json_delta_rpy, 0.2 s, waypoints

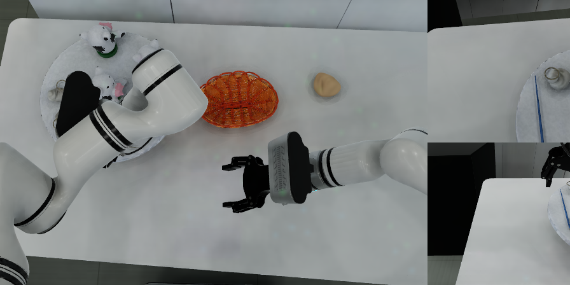R 291 -34 169, -1 71 -70, 100 1 0, 62. L 369 194 182, 6 44 -90, 99 -13 0, 62. Camera 148 -3 925, 29 0 -96, 1 -100 0

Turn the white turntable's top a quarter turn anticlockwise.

{"done": true}
